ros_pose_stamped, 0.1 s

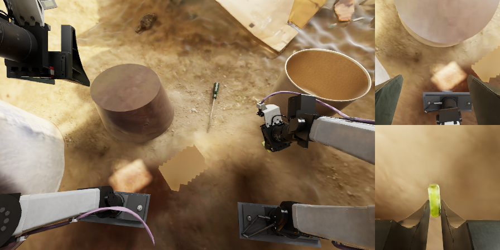R 251 -277 54, 26 15 -95, 45 -89 -2, 14. L 274 302 389, 49 1 -87, -2 -100 -2, 87. Camera 48 -18 647, 42 10 -90, 8 -99 -7
right_pose: {position: {x: 0.2506, y: -0.2769, z: 0.0537}, orientation: {x: -0.961, y: -0.228, z: -0.147, w: 0.044}}
right_gripper: {position: 0.0138}
left_pose: {position: {x: 0.2738, y: 0.3018, z: 0.3887}, orientation: {x: -0.967, y: 0.012, z: -0.253, w: 0.008}}
left_gripper: {position: 0.0870}

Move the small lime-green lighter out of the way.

right_pose: {position: {x: 0.2460, y: -0.2832, z: 0.0518}, orientation: {x: -0.963, y: -0.212, z: -0.160, w: 0.040}}
right_gripper: {position: 0.0000}
left_pose: {position: {x: 0.2739, y: 0.3018, z: 0.3888}, orientation: {x: -0.967, y: 0.012, z: -0.253, w: 0.008}}
